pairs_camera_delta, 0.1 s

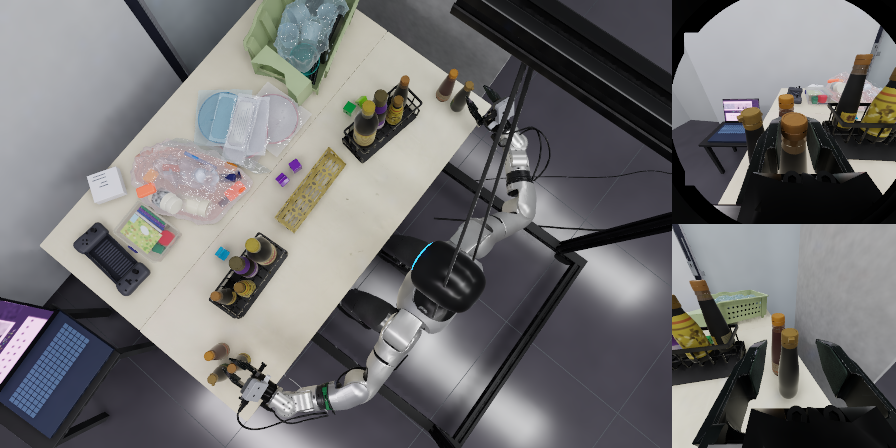R 388 -356 1327, -53 -83 17, 85 -53 8, 54. L -269 359 1225, -85 -53 8, 53 -84 13, 24. Camera 1410, 0 -16 -99

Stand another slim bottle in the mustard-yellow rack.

R: rotation rx=+0.0 ry=+0.0 rz=+0.0 grip=+1 | L: position x=+0 y=-2 z=+0 rotation rx=+0.0 ry=+0.0 rz=+0.1 grip=-24
